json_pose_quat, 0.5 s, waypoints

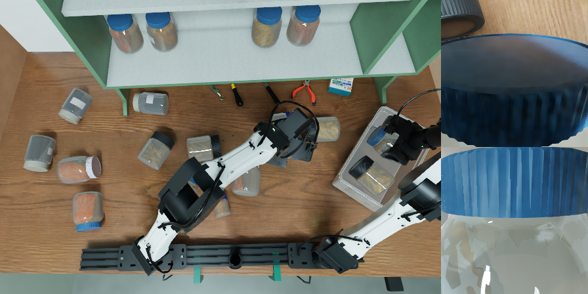R 331 -505 73, 19 24 -95, 79 -62 0, 85. L 331 -151 95, 30 -30 -91, -88 28 -38, 84. Camera 22 34 916, 35 1 -94, -1 -100 -2
{"right": {"position": [0.331, -0.505, 0.073], "rotation": [0.066, -0.888, -0.433, -0.139], "gripper": 0.085}, "left": {"position": [0.331, -0.151, 0.095], "rotation": [0.038, -0.563, 0.798, -0.213], "gripper": 0.084}}

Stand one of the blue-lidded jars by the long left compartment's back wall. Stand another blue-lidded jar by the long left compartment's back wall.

{"right": {"position": [0.335, -0.495, 0.170], "rotation": [0.012, -0.886, -0.347, -0.306], "gripper": 0.068}, "left": {"position": [0.356, -0.101, 0.152], "rotation": [0.049, -0.665, 0.651, -0.362], "gripper": 0.068}}
